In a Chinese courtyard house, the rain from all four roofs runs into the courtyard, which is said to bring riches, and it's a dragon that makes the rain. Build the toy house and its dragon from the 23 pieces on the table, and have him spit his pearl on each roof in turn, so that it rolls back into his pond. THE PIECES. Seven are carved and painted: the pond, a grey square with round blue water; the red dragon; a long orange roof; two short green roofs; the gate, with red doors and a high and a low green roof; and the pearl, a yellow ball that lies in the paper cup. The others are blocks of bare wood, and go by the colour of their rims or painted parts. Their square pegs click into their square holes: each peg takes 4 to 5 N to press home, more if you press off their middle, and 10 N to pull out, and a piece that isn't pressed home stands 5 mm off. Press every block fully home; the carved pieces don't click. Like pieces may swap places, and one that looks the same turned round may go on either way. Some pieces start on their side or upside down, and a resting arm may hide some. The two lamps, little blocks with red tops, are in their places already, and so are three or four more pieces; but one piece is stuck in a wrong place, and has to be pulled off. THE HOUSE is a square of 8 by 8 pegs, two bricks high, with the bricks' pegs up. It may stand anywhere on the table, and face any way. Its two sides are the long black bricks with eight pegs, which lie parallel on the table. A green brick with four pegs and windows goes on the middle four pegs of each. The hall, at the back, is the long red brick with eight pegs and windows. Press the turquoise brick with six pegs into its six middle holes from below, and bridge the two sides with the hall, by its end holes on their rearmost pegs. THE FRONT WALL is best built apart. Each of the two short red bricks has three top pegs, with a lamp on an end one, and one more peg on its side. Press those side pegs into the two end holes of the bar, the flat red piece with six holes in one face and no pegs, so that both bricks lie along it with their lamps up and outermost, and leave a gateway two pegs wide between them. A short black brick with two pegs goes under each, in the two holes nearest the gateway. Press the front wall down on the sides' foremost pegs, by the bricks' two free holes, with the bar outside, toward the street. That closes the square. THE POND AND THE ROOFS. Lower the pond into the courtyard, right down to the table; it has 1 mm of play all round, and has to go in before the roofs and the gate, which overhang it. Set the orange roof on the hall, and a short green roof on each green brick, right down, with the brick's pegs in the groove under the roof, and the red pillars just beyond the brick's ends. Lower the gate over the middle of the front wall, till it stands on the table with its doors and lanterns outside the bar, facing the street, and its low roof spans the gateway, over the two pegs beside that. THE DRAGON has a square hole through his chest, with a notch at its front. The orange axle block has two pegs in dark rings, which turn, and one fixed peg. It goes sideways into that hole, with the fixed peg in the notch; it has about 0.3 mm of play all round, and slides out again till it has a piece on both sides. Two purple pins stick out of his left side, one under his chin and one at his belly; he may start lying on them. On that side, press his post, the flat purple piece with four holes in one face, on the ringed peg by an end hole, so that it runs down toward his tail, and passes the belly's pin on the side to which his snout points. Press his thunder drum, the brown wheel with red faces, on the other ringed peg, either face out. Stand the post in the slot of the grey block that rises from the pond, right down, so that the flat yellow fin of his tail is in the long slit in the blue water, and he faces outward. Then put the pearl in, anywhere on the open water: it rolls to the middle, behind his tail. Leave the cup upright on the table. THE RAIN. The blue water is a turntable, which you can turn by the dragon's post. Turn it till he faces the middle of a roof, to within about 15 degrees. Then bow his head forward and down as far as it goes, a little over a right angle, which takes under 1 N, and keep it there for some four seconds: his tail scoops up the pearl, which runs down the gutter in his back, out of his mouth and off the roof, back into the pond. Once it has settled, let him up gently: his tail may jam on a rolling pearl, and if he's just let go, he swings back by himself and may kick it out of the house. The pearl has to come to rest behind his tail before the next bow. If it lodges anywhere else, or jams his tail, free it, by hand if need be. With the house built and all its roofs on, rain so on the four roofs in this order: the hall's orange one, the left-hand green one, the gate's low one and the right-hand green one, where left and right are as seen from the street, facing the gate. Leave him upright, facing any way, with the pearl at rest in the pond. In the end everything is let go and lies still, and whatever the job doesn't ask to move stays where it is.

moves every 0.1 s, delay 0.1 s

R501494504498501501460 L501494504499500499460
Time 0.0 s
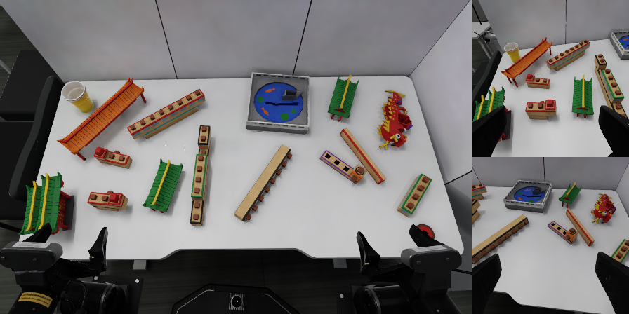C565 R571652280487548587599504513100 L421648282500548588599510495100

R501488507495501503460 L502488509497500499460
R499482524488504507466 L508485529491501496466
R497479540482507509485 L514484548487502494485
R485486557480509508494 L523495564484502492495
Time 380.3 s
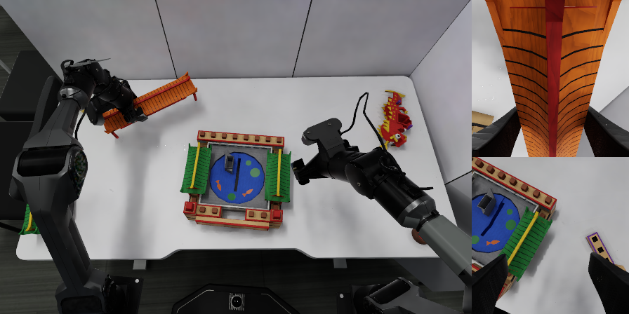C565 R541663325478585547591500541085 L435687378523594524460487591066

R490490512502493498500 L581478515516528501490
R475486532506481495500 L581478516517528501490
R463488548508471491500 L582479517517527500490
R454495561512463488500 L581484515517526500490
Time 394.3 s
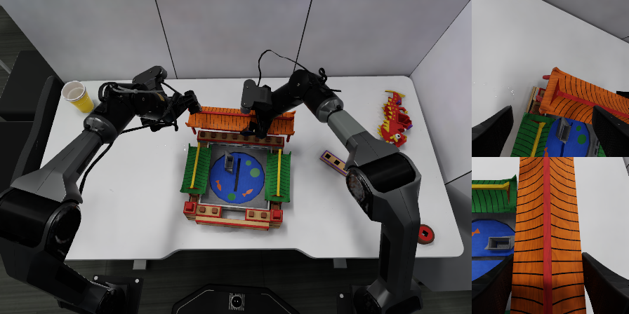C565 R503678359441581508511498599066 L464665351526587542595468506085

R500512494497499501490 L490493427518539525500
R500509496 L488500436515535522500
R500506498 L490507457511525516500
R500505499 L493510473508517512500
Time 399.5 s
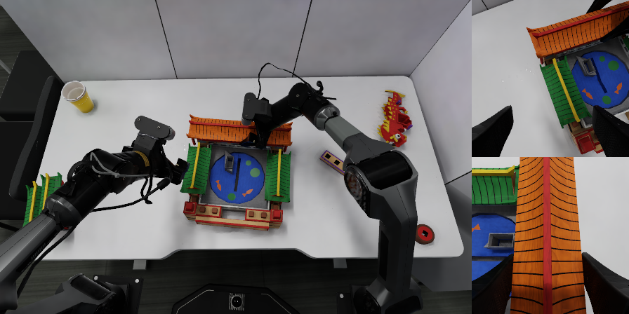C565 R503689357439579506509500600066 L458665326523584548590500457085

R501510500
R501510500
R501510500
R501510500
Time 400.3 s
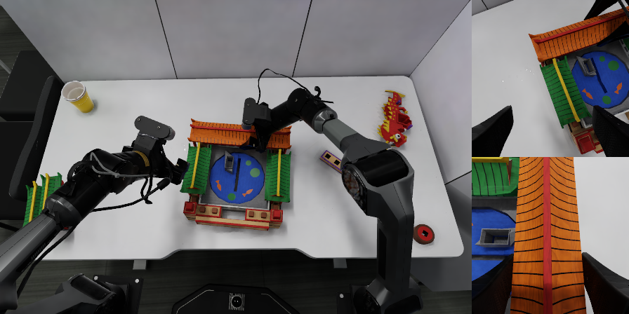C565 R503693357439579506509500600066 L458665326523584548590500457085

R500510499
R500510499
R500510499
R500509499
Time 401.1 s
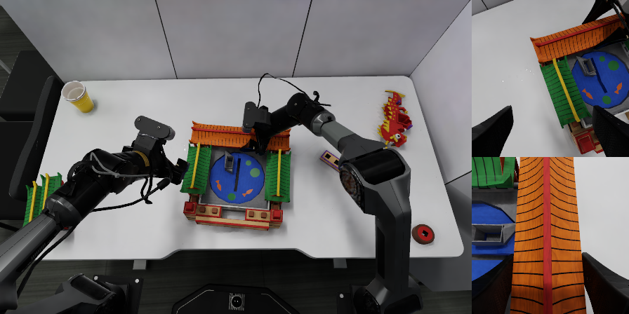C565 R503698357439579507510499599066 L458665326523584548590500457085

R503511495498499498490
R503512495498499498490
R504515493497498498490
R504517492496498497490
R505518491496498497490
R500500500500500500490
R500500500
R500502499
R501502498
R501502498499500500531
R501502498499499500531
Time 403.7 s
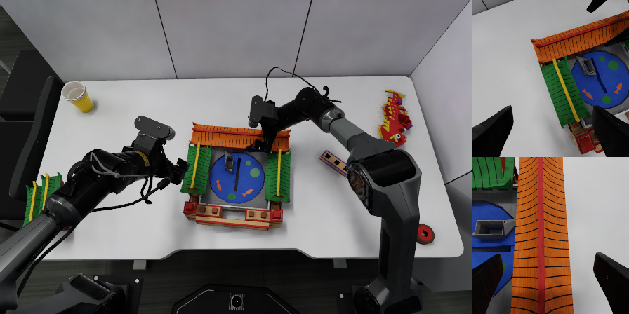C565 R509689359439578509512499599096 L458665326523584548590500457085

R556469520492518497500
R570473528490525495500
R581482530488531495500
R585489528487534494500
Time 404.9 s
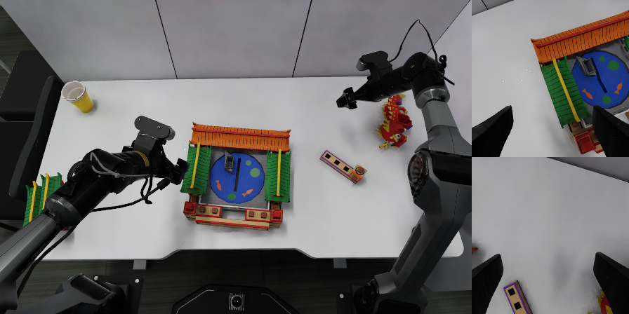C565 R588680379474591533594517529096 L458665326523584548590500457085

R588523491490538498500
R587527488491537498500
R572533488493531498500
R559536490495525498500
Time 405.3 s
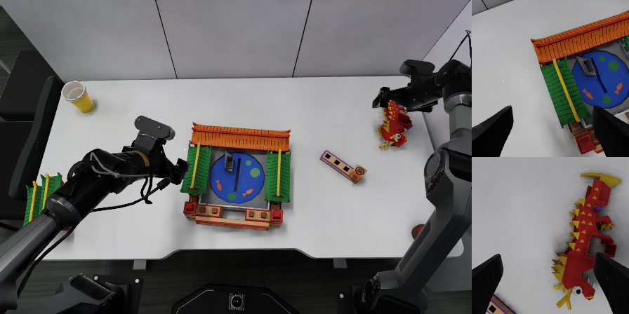C565 R615687375488594532598517486096 L458665326523584548590500457085

R537532495497516498500
R520528497497508499500
R507519498498503499500
R503511498
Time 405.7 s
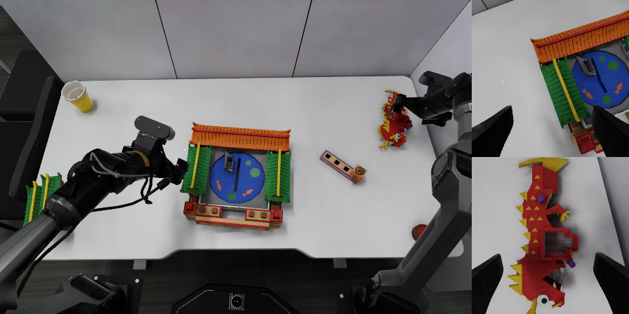C565 R624695374493595531595516472096 L458665326523584548590500457085

R502506498
R502505499
R502505498
R502505498
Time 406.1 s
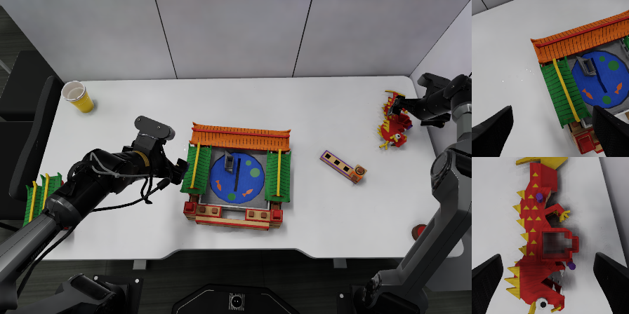C565 R624696374493595531595516472096 L458665326523584548590500457085

R502505498
R502505498
R502504498
R501504498
R501504499
R501504499
R502503499
R502503499
R502504499
R501504499
R501503499
R501503499
R502504499
R502503499
R502503499
R501504499
R501504499
R502503499
R502504499
R502503498
R501503498
R501503498
R501503498
R501502499
R501502499
R501502499
R502502499
R502502499
R501502499
R501502499
R502502499
R502502499
R502502499
R501502499
R501502499
R501502499
R501502499
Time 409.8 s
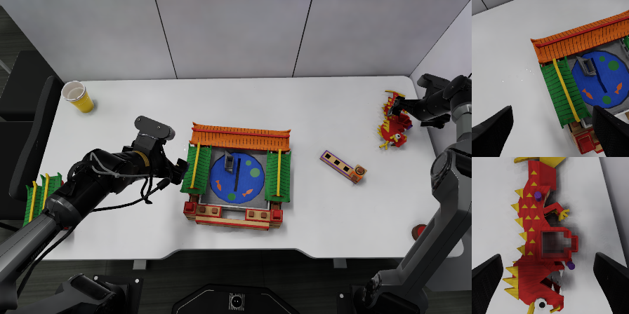C565 R624696374494595531595515472096 L458665326523584548590500457085

R501502499
hold
R501502499
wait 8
R499508503501500501500
R498515506
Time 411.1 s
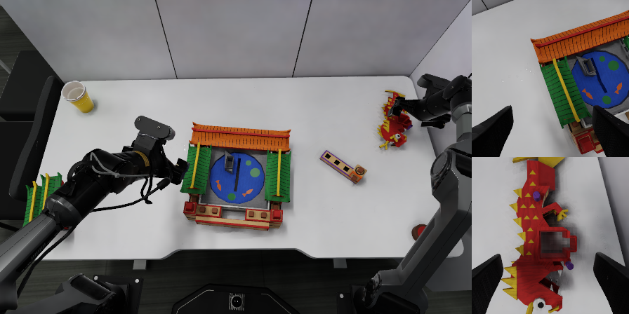C565 R625697374494595531595515472096 L458665326523584548590500457085

R497522508
R496525509
R495522510
R495517511
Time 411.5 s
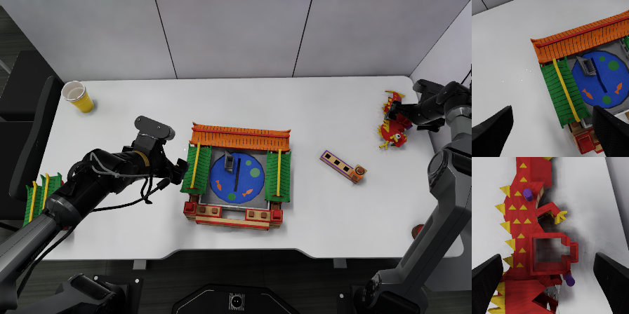C565 R625705375494595529595515471096 L458665326523584548590500457085

R496508509
R498501507
R498497505
R498496505
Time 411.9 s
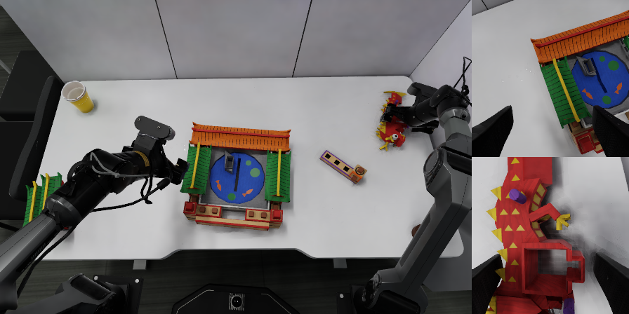C565 R624708376494595530595515471096 L458665326523584548590500457085

R498496505
R498496505
R498496504
R497497504
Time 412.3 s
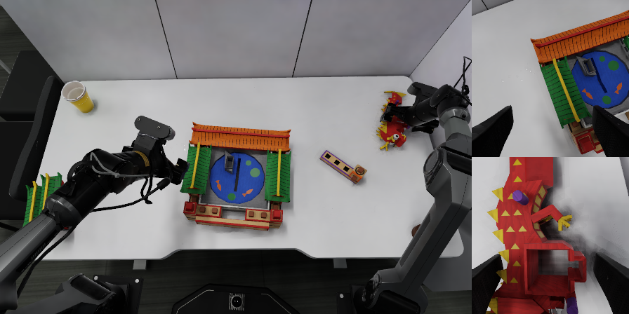C565 R624708376494595530595515471096 L458665326523584548590500457085

R497497504
R497497504
R497497504
R497497504
R498497504
R498497503
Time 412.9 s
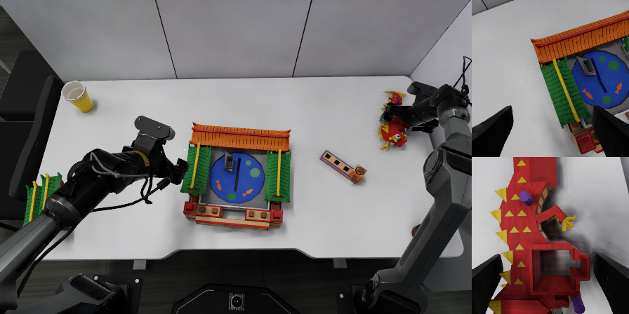C565 R624708377494595531595515471096 L458665326523584548590500457085

R499498501
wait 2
R502499499
R504500499500499501500
R504500499
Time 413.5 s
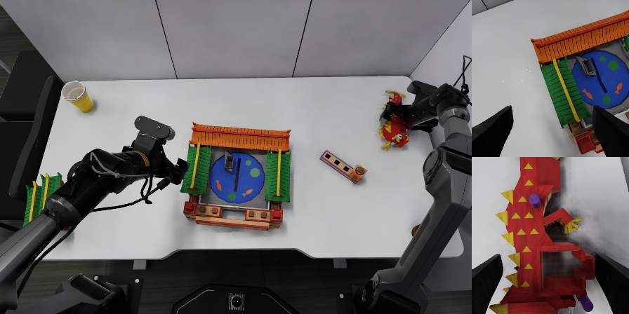C565 R624708377494595531595516472096 L458665326523584548590500457085

R503500498
R502500497
R502500496
R502500496
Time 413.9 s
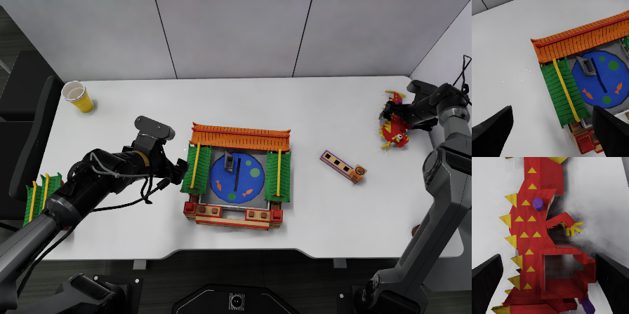C565 R624707378493595532595516473096 L458665326523584548590500457085

R502500496
R502500496
R502500496
R502500497
R501501497
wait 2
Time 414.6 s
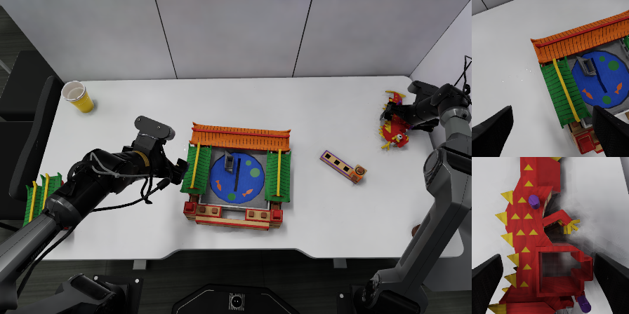C565 R624708377493595531595516473096 L458665326523584548590500457085

hold
R500500499500500501460
R500500499500500500460
R500500499500500500460
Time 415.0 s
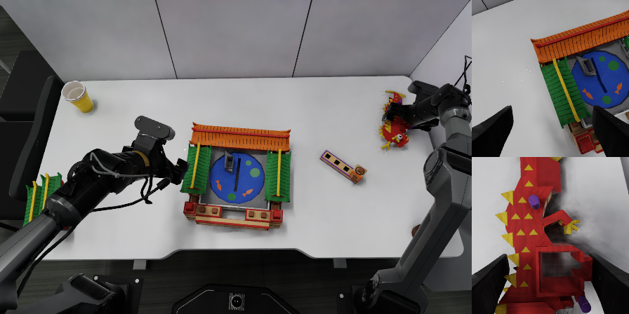C565 R624707377493595531595516473081 L458665326523584548590500457085

R500500500500500500460
R500500500500500500460
R500500499500500500460
hold
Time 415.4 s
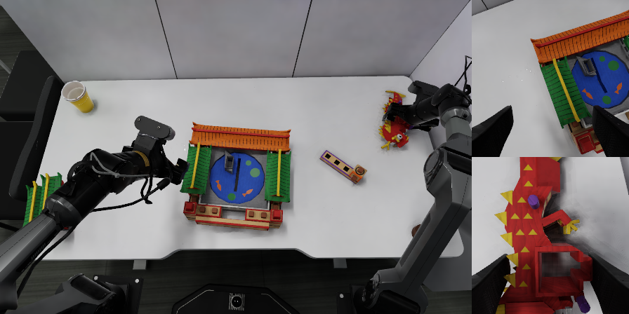C565 R624707377493595531595517473080 L458665326523584548590500457085

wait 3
R499493500 L504493502498498497463
R498485500 L507487504497495494463
R482472498501496502490 L518475510493488484477
R466459499503493504490 L529468514488482475495
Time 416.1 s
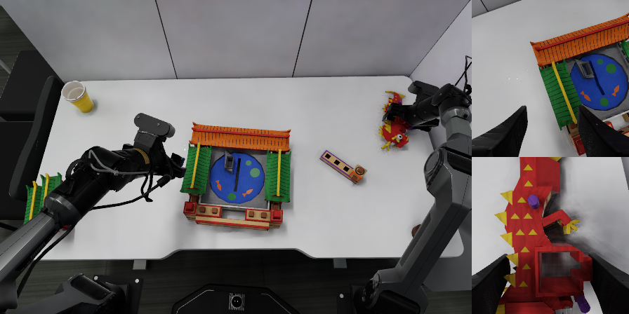C565 R623706376491595530595517473080 L461661327526584548591495460049

R447451497505488506490 L539461517483478467500
R430450496506484508490 L544458518480477463500
R420453489506482509490 L547456518478479461500
R418457484506482510490 L548455518478481461500
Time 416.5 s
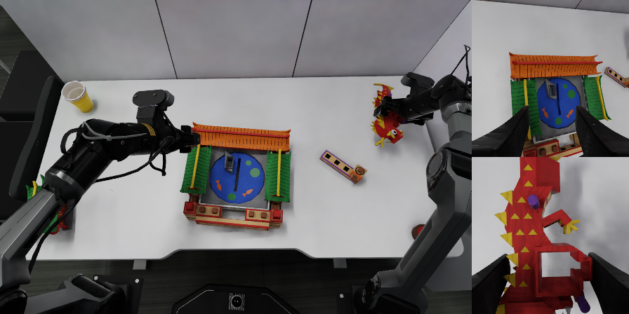C565 R605692374479592532596526487080 L475648334546578542589455487049

R420459480507482510490 L544459516480486465500
R421461479508483510490 L539464515482489470500
R420462478508483510490 L529477511487493479500
R420463478508483510490 L521487508490496486500
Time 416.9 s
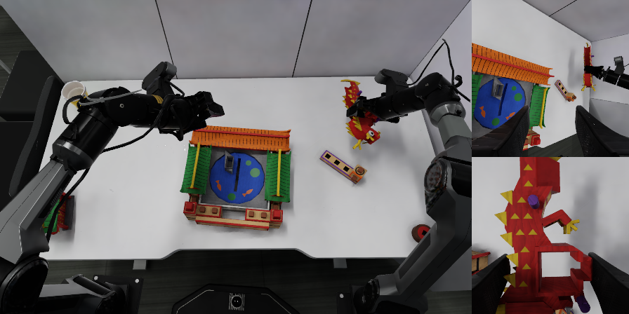C565 R576679365461586532592538510080 L489636339565567536568427511049

R420465478509483510490 L511494504494498492500
R420465478509483511490 L506496501497499496500
R420467477508484511490 L503496499498500497500
R420467478508485511490 L502496500
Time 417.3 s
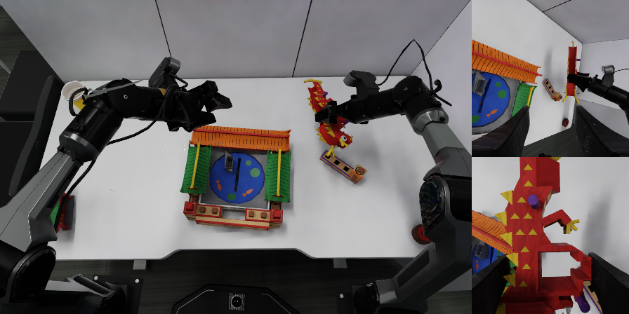C565 R553671358447579529584547527080 L491636340567565535565425515049

R420467476508485512490 L501497500
R420467476508485512490 L501497500
R423465473507486512490 L501497500
R427463470507486512490 L501497500
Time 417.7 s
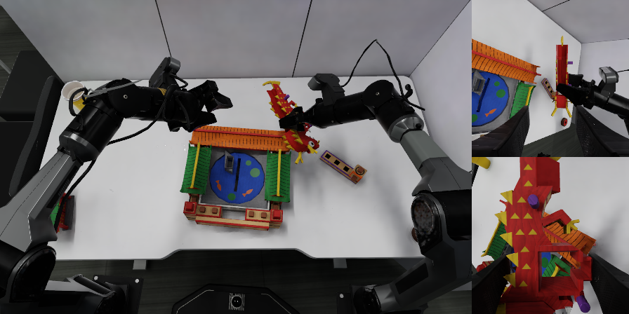C565 R524661348431569522570555546080 L491636340568565535564425515049

R439464472506489511490 L501497500
R450464475505490510490 L501498500
R468470484504494507490 L501497500
R480474491503497505490 L502497499
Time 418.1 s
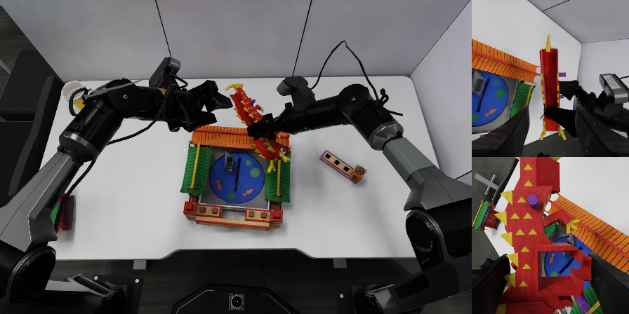C565 R510653341424563516560559554080 L491636340568565535564425515049

R489479496503499504490 L502498500
R493484499502500503490 L501498500
R495487500 L501497500
R495489500 L501497500
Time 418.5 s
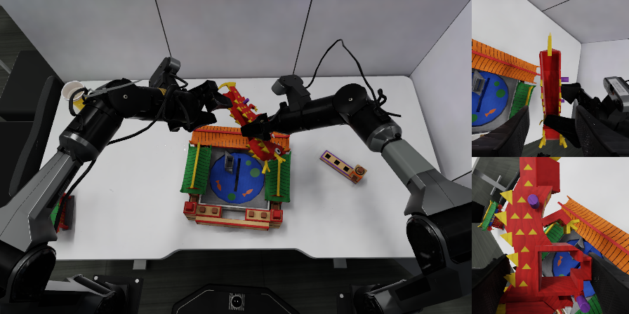C565 R509651340423561517559559555080 L491636340568565535564425515049

R495489500 L501498500
R496489500 L501497500
R495489500 L501498500
R496489500 L501497500
R496489500 L501497500
R495489500 L501497500
R496489500 L501497500
R496489500 L501498500
R495489500 L501498499
R496489500
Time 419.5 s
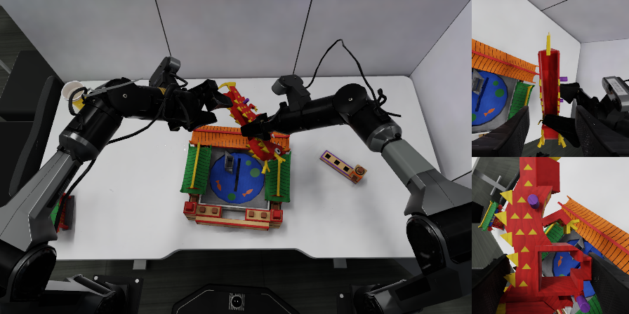C565 R509651340423561517559559555080 L492635340568564534564424515049

R496489500
R496489500
R496489500
R496489500
R496491500
R497494500
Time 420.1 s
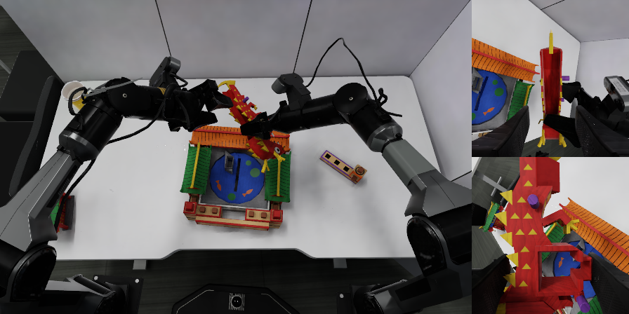C565 R508649341422560518558559556080 L492635340569564534563424515049

R498497500
hold
hold
L505505503
L511508506
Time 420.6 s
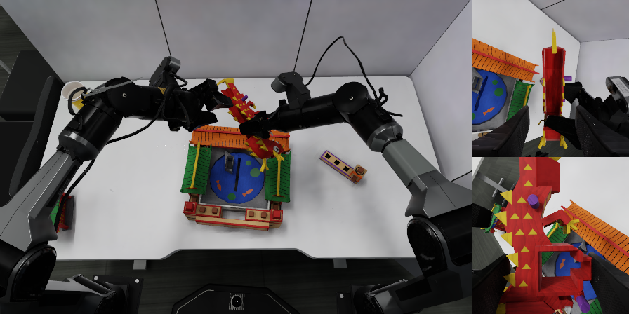C565 R508648341422560518558559556080 L492635340569564534563424516049

L516513510
L520514512
L520514513
L520514512
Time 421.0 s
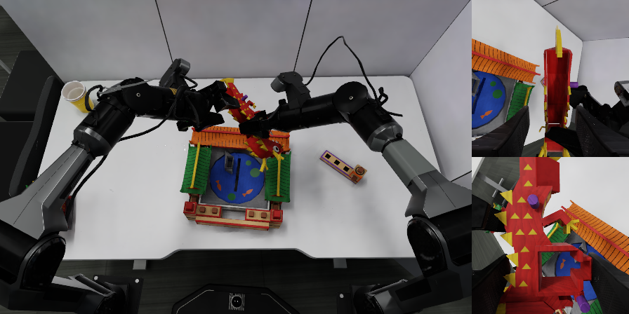C565 R508648341422560518558559556080 L497641342568565532564425516049

L518512511
L516509510
L511504507
L506500504
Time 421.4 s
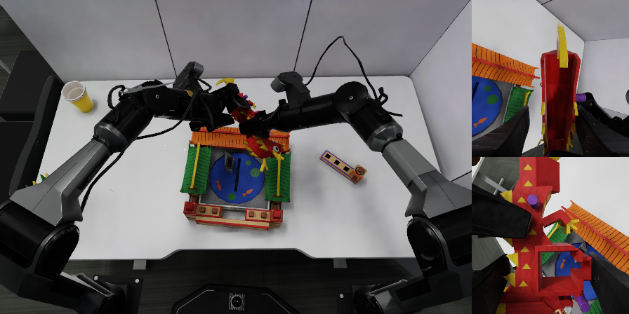C565 R508648341422560518558559556080 L502645345568565533564425516049

L503498503
L503497502
L502498502
L502498502
L502498502
L502498502
L502498502
L502498502
L502498502
L502498502
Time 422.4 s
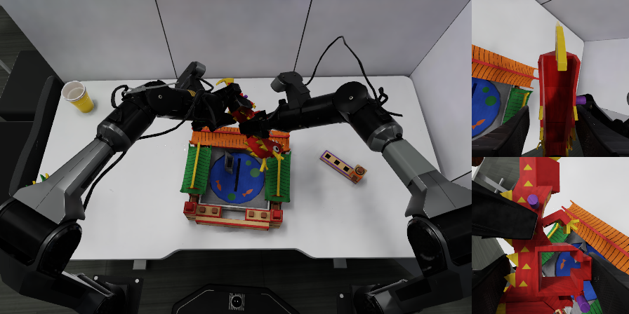C565 R508648341422560518558559556080 L502645345568565533564425516049

L502498501
hold
hold
hold
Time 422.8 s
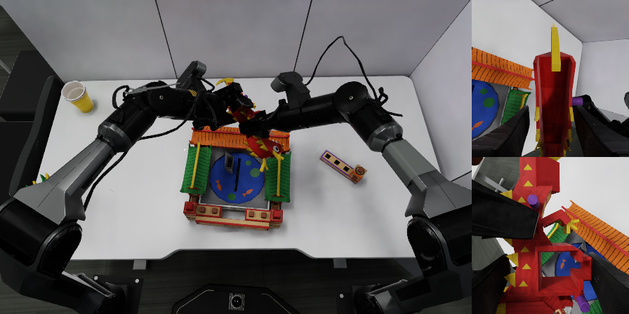C565 R508648341422560518558559556080 L503645345569564534564424515049

hold
L500500500500499500460
L500500500500500500460
L499500500500500501466
L499501500501500501472
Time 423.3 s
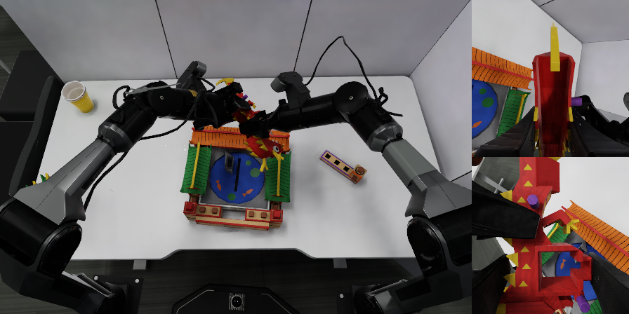C565 R508648341422560518558559556080 L503645345569564534563424516029

L499501500500500501472
L499500500501500501472
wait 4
R501501501500500500520
R501501501500500500520
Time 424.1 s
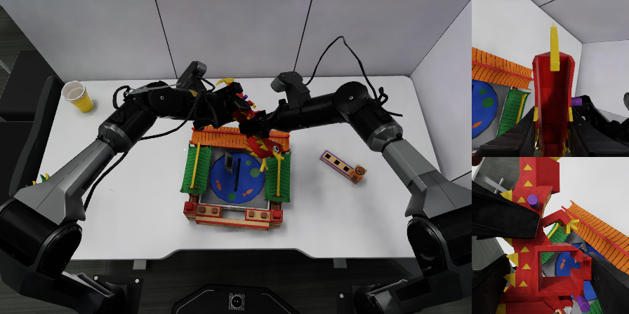C565 R508648341422560518558559556083 L503645345568564534563424516029

R501501501500500500516
R502502501
R502503501
R502503501
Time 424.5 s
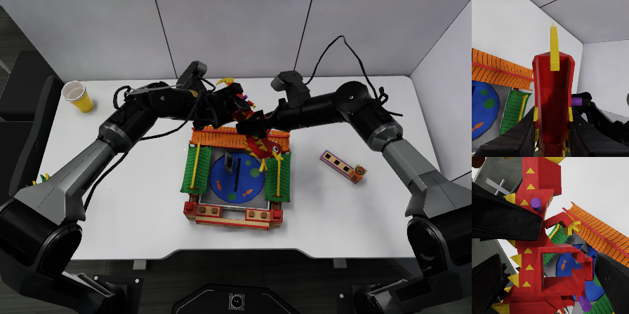C565 R507648341421559518557559557099 L502645345568565535564425515029

R502503501
R502503501
R502503501
R501503500
R501503500
R501503500
R501503500
R500503500
R500503500
R501503500
R501502500
R500503500
R500503500
R500502500
R501503500
R501502500
R501503500
R500503500
R500502500
R500502500
R501503500
R508497499
R514492497
R524485494
R529479492
R534476490502500498500
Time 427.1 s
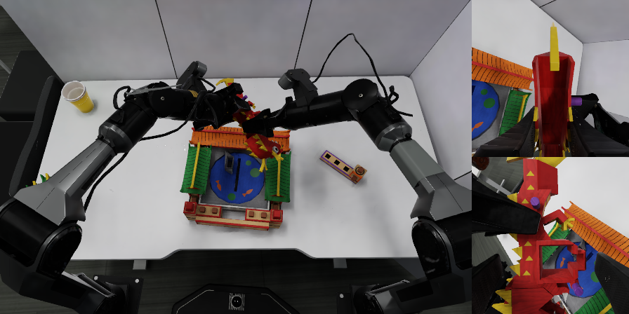C565 R513644340421559518557559556099 L503645345568565535564425515029

R535475488503500497500
R537479475513494490500
R539483463522489483500
R537492455528483477500 L502500498495498497490
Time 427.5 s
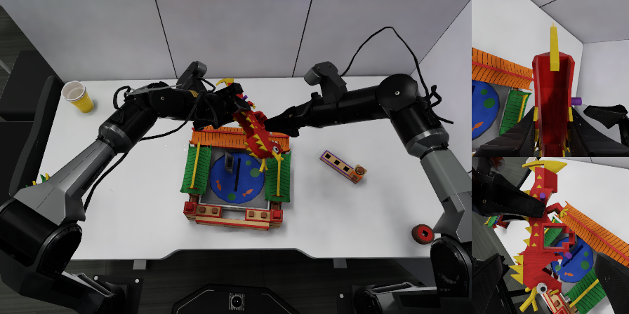C565 R525635333425562523559547566099 L503645345568565535564425515029

R535501453529481474500 L503500496491496495490
R534507456528480473500 L507505490478491489490
R533510458527479472500 L510510485467488484490
R531512464526478472500 L513515481459485481490
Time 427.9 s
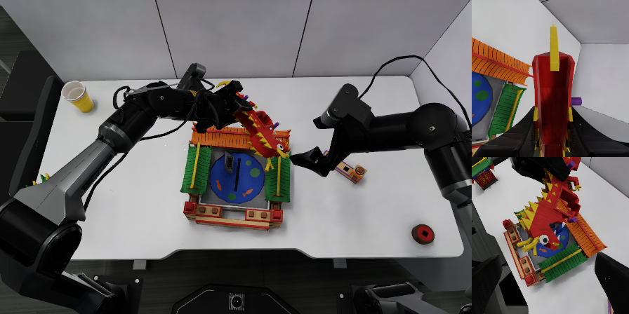C565 R536634317440574531546500589099 L505644343573562529551423538029

R530514468525478471500 L514521479454484480490
R526514474523477471500 L515522480451483481490
R524512480523477471500 L514520481451483481490
R520509490523476471500 L513516482450483482490
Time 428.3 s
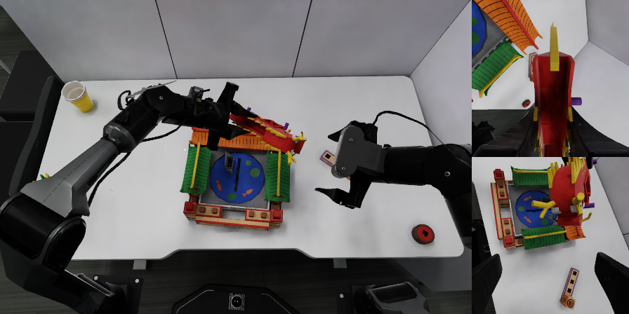C565 R543636308454581537520469593099 L509648338580558517527441576029

R517507497523476471500 L513514483450483482490
R511503506524475472500 L512511485450484482490
R507500511524475473500 L511510486450485482490
R498496517524474474500 L510508489450485482490
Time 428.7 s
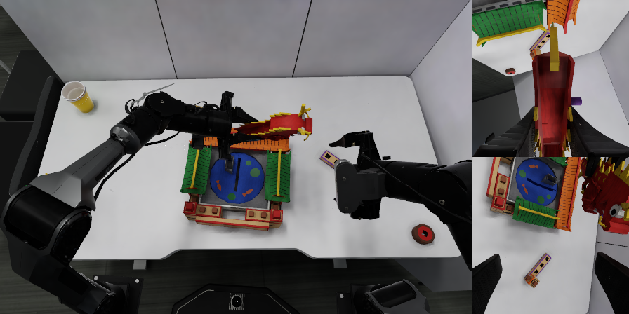C565 R547637307467583545479447582099 L512650335588548508499485599029

R491493521524473474500 L509507491450485482490
R482491525524473475500 L507506493455487483490
R476488529524472476500 L506506495460490485490
R467490533525472477500 L504505496471494488490
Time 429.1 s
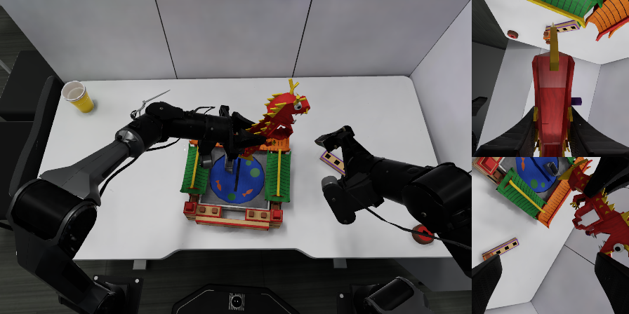C565 R542634312473578557441440554099 L514651335593535506481533592029

R460492535525472477500 L503505495479497491490
R457502537522475481500 L502504494487500495490
R457510539519479485500 L502503494491502497490
R468514532513487491500 L502503494494503498490
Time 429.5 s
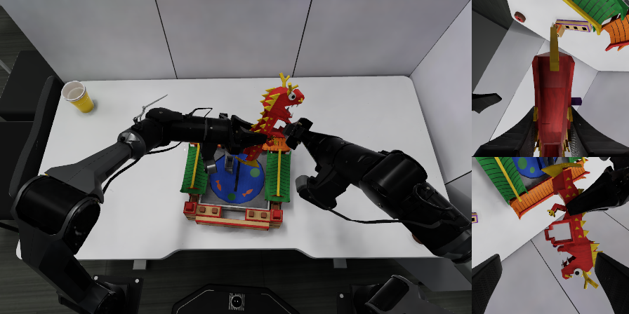C565 R530635323472571565416449520099 L514652335595531507478547585029

R479514524507493495500 L502503494495503498490
R490510513503497498500 L502502494496503498490
R495507507 L502502494496503498490
R497504504 L502502493496503498490
